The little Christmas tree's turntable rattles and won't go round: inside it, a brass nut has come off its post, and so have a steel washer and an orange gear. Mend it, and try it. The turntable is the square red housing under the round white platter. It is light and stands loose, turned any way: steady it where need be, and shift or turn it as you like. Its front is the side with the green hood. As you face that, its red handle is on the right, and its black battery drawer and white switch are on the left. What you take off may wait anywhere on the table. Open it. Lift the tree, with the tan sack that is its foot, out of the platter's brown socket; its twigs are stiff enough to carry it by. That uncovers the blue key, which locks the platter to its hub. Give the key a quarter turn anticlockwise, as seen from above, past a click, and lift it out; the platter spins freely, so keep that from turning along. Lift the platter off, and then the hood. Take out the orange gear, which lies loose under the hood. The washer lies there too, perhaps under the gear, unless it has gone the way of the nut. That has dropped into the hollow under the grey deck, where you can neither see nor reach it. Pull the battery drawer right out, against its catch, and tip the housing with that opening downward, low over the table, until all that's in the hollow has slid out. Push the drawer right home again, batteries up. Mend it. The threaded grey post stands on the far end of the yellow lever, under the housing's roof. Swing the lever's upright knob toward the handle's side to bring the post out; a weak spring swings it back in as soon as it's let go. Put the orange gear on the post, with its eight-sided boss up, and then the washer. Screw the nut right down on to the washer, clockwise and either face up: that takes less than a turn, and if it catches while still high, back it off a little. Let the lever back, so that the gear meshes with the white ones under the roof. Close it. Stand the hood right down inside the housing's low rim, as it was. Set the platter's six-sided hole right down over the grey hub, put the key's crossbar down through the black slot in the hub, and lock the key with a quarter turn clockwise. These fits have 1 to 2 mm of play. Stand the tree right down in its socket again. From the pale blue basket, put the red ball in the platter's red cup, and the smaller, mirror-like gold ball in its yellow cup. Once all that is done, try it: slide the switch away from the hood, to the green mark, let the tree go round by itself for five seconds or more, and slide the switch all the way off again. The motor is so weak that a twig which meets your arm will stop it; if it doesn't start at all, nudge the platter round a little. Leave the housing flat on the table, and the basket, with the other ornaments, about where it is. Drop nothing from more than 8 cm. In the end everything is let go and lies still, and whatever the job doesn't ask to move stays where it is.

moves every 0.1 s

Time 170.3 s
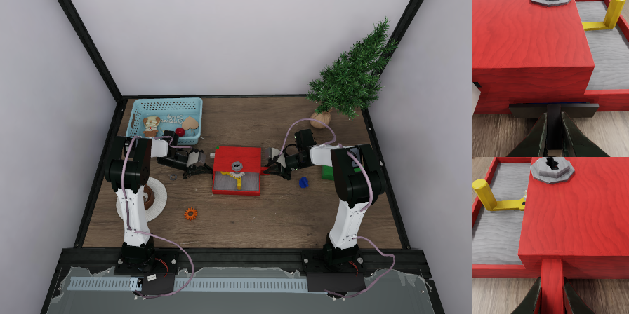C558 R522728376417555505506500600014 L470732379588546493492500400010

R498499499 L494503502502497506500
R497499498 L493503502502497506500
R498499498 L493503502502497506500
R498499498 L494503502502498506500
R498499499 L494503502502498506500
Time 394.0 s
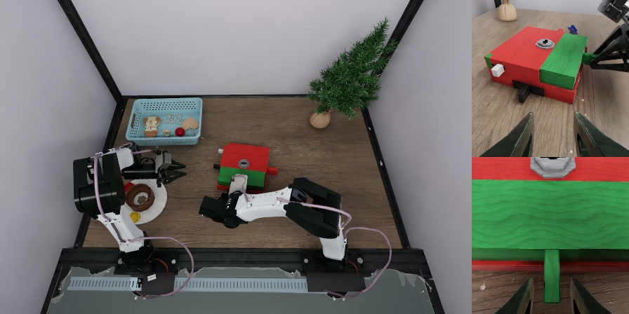C558 R498726353513565575599499484028 L449709367594529516518496402029

R501480487500500501500 L469507493484484518500
R504481492500499501500 L469511493482484518500
R508485496500498500500 L468514491481483518500
R511490497500496499500 L468515490480482518500
R525496500499491498500 L468514488480482518500
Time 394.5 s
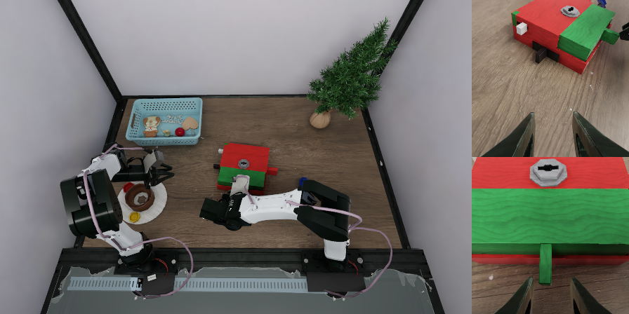C558 R500722351511565576599501485028 L438709366582550528539487409028

R536499503498486497500 L469513488480483518500
R528497504498486499500 L476512489483487513500
R524495507497484501500 L478512489484488512500
R519498507496481502500 L478510491486488512500
R527504505495479500500 L477507492487488513500
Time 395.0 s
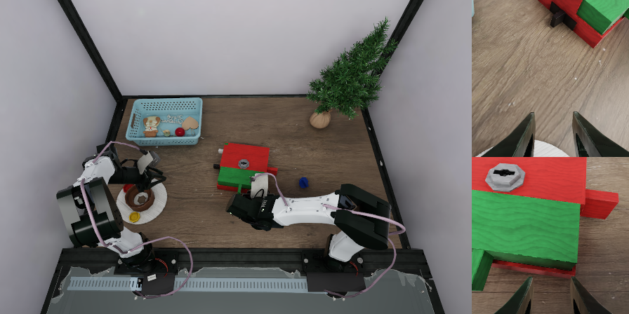C558 R517721352503565576600497498028 L430712364569566529555478419028

R529502506495477500500 L475504493488487514500
R525499506495474501500 L474504494488487514500
R522500504495473501500 L473503495488487514500
R522500504496472500500 L472502497489487514500
R521501503496470500500 L471501498489487514500
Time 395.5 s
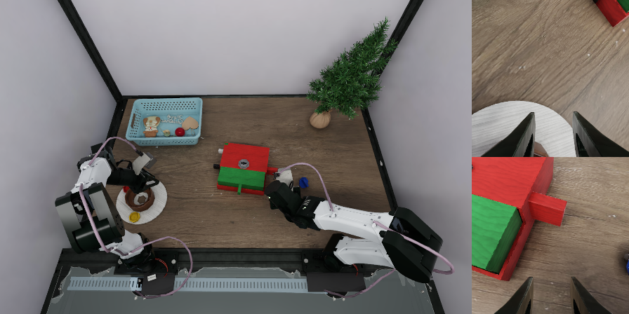C558 R535721355490568573599497516028 L423714361556578527568475431028

R520503502496470499500 L472500497490487514500
R520502501496468500500 L471500497490487515500
R519502499496466500500 L470500496490486515500
R518503497496466500500 L470499497490487515500
R517508495495464500500 L470499497490486515500
